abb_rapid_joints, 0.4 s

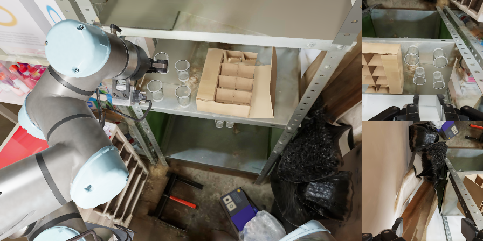R joints 44 -127 110 -95 -69 -42, 376 -370 425, 50 0 -87, 0 100 0, 87. L joints 48 -116 130 -134 -67 -36, 460 211 286, 60 0 -80, 0 100 -1, 30. Camera 72 -1 751, 46 19 -87, 20 -97 -11
T_ROB_R: MoveAbsJ [44.0,-126.8,110.1,-95.1,-69.2,-41.9], vmax, fine, tool0;
T_ROB_R: g_MoveTo 86.9;
T_ROB_L: MoveAbsJ [47.8,-115.5,130.1,-134.1,-66.6,-36.0], vmax, fine, tool0;
T_ROB_L: g_MoveTo 29.7;

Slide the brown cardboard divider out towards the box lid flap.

T_ROB_R: g_MoveTo 87.6;
T_ROB_L: MoveAbsJ [45.5,-110.9,131.7,-140.9,-64.9,-37.5], vmax, fine, tool0;
T_ROB_L: g_MoveTo 30.0;
